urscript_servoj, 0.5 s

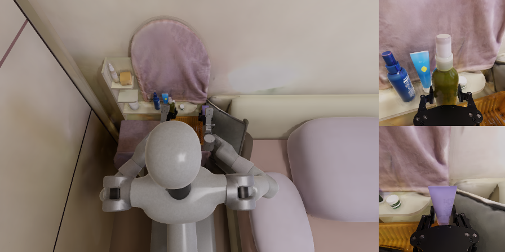R joints 19 36 -51 -102 49 6 -48, 551 -146 62, 96 2 -26, 2 -100 0, 34. L joints -16 20 41 -98 -33 19 29, 563 66 80, 94 -21 -25, -22 -98 1, 47. Camera -162 -22 1141, 50 -2 -87, -1 -100 2
servoj([0.3400, 0.6253, -0.8940, -1.7753, 0.8590, 0.1122, -0.8360]) # right
rq_move(132) # right
servoj([-0.2813, 0.3558, 0.7195, -1.7143, -0.5821, 0.3313, 0.5067]) # left
rq_move(86) # left

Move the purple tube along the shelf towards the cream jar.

servoj([0.3389, 0.6253, -0.8940, -1.7753, 0.8590, 0.1109, -0.8349]) # right
rq_move(185) # right
servoj([-0.3812, 0.2372, 0.8123, -1.5976, -0.5518, 0.3479, 0.4473]) # left
rq_move(139) # left
